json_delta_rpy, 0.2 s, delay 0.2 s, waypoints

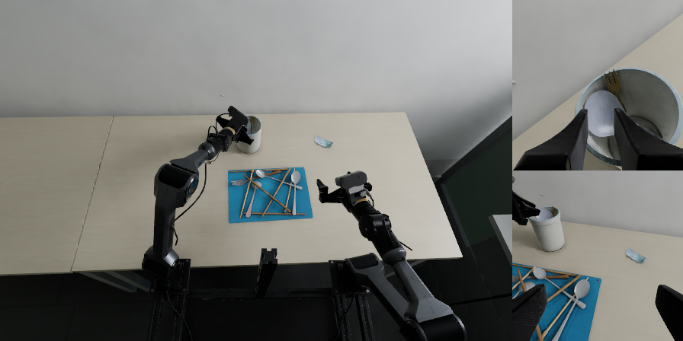R 252 -233 245, 87 23 -44, 26 -97 1, 100. L 551 76 149, 79 -33 -51, -51 -81 -27, 24. Camera -188 39 1046, 51 -2 -86, 0 -100 2

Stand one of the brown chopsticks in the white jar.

{"right": {"position": {"x": 0.1, "y": 0.6, "z": -0.6}, "rotation": {"roll": 0.0, "pitch": 0.0, "yaw": -0.1}}, "left": {"position": {"x": -54.4, "y": 21.8, "z": 22.1}, "rotation": {"roll": -5.4, "pitch": 7.3, "yaw": 4.5}, "grip": 0.25}}
